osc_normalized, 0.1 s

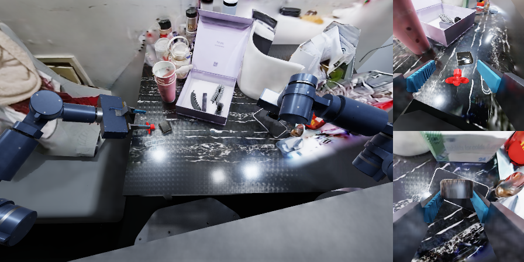R 492 -422 71, 25 -24 -94, -68 -73 0, 42. L 578 90 76, 10 -81 -58, -99 -12 1, 69. Base. Head -12 62. Camera 152 -16 705, 47 -12 -88, -21 -98 2

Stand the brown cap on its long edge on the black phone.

[-0.004, 0.001, -0.020, 0.000, 0.000, 0.000, 0.22, 0.000, 0.000, 0.000, 0.000, 0.000, 0.000, -0.50, 0.000, 0.000, 0.000, 0.000, 0.000]
